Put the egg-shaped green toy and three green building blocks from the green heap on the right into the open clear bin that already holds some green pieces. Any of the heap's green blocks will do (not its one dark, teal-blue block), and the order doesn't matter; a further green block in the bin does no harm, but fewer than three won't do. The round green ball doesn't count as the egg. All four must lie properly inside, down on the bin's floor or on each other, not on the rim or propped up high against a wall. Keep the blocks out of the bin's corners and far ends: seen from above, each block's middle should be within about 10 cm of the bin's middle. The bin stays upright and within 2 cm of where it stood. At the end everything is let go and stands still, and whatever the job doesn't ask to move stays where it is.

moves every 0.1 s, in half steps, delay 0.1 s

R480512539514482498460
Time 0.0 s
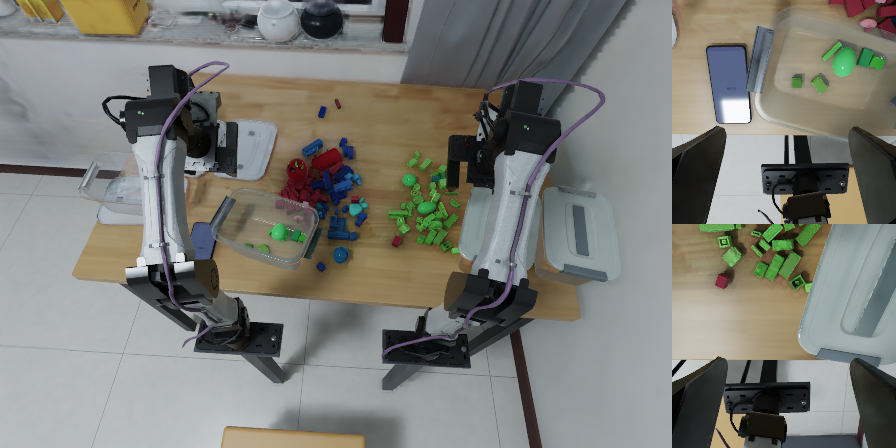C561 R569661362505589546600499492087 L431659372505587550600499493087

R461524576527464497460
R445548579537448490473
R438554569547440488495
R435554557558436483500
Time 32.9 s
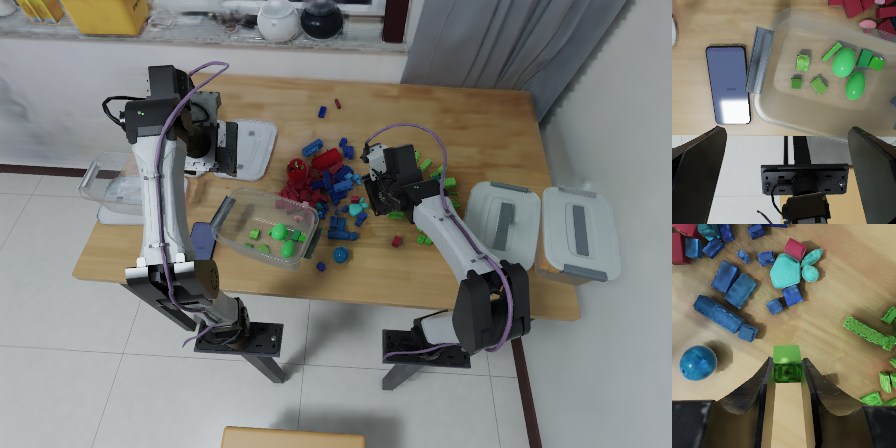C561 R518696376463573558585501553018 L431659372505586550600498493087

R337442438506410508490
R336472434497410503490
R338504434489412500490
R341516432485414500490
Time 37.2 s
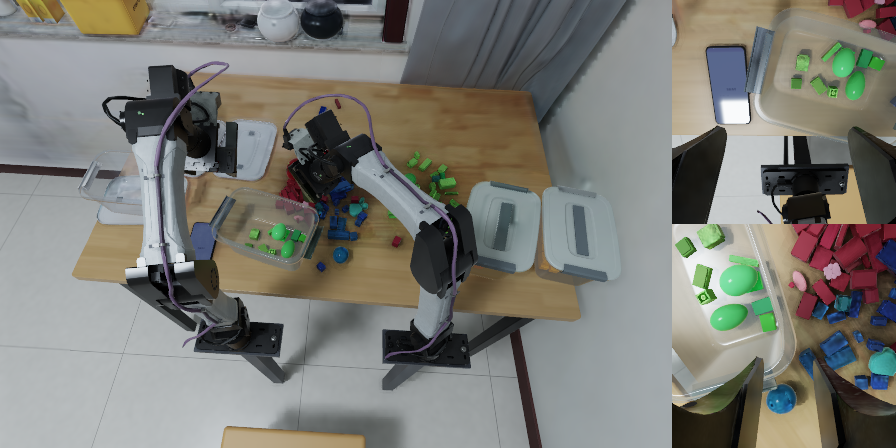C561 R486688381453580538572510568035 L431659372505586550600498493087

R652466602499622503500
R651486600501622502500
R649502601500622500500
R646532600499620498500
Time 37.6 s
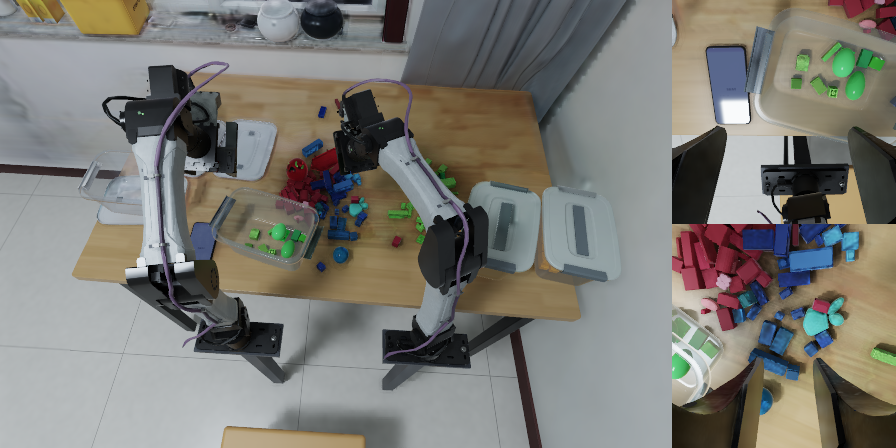C561 R510685398483581556598510515035 L431659372505586550600498493087

R647548597498618496500
R646552593502614495500
R644548594508610492500
R635552594512594493500
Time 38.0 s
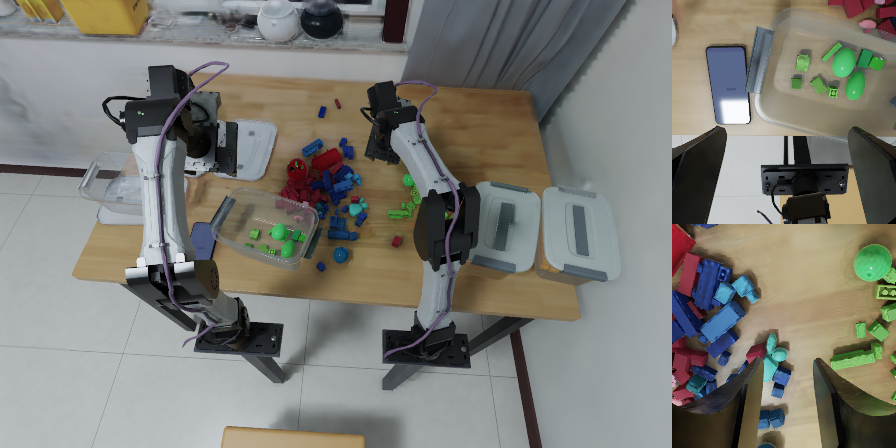C561 R530695412513583554594507467035 L431659372505586550600498493087

R631558593511582491500
R615564587510562493500
R601564585508548494500
R568556566507532495500
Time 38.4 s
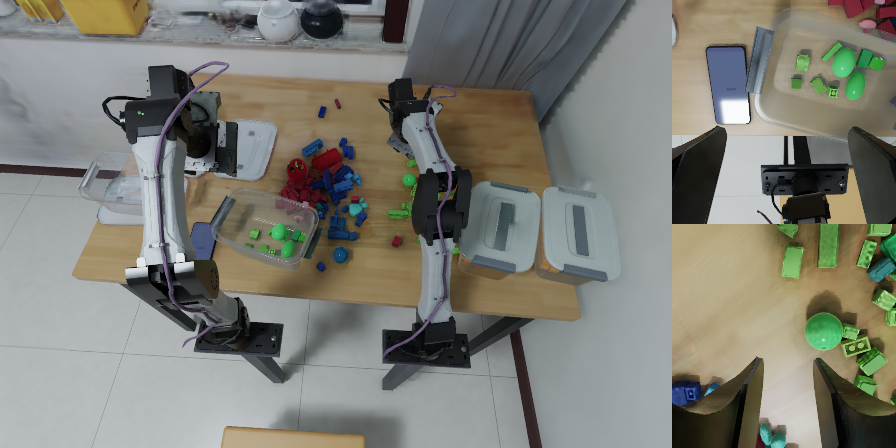C561 R552709428536582545574504433035 L431659372505586550600498493087

R541546558507520497500
R519522533507512497500
R509504516507508497500
R506490508507508497500
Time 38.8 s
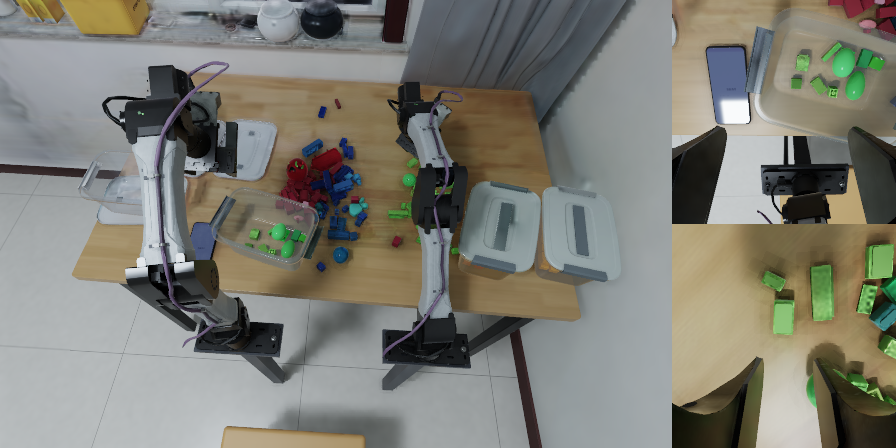C561 R557716435539582542570504428035 L431659372505586550600498493087

R506488508507508497500
R504488509507508497500
R504488509507506497500
R505492507505506498500
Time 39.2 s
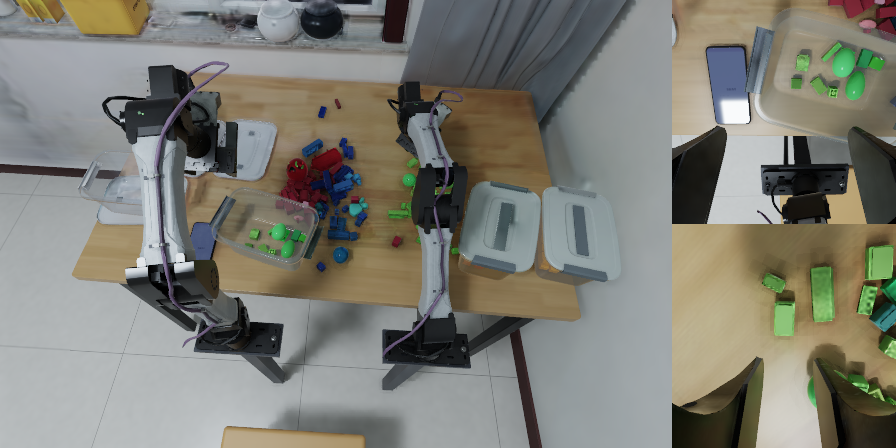C561 R557715435540581543568505427035 L431659372505586550600498493087

R502494505505504498500
R502496504
R500496504
R497498503
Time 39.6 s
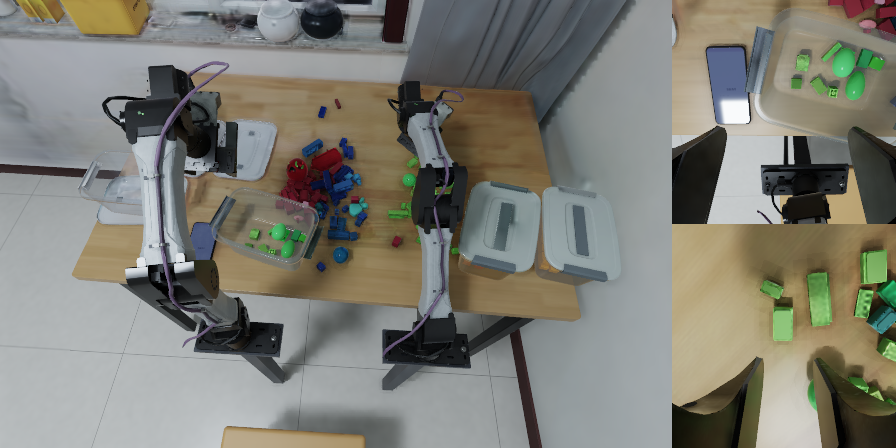C561 R558715436542580543567505426035 L431659372505586550600498493087

hold
hold
R497500497
R497496497
